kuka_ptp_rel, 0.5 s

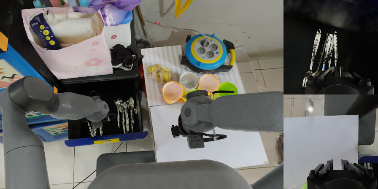R joints 89 63 -133 138 2 16 -34, 253 -175 117, 0 0 -100, -4 100 0, 24. L joints 158 74 -58 -80 10 7 42, 424 254 -195, 9 32 -94, -31 91 28, 16. Camera 102 -17 976, 36 -2 -93, -6 -100 0

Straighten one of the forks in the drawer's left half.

R: GRIP(24.4)
L: PTP_REL {A1 2.37, A2 0.07, A3 0.17, A4 3.10, A5 0.51, A6 -0.82, A7 -1.71}
L: GRIP(16.9)
